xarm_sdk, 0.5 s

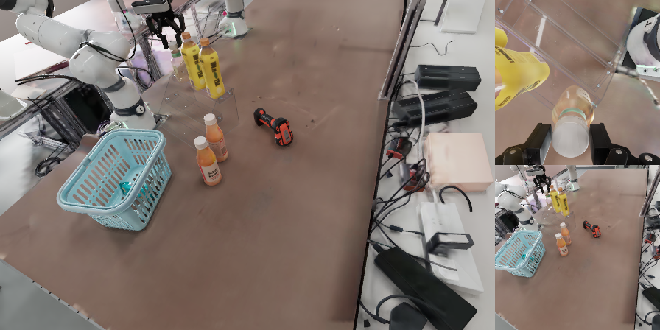R 168 196 307, 0 0 -100, -95 -31 0, 40. Camera 874 -607 718, -33 57 -75, 92 38 -11
arm.set_servo_cartesian([168.1, 195.9, 307.3, -179.8, -0.1, -71.8])
arm.set_gripper_position(535)

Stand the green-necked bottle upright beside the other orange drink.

arm.set_servo_cartesian([167.9, 196.7, 349.6, -179.9, 0.4, -71.8])
arm.set_gripper_position(1)
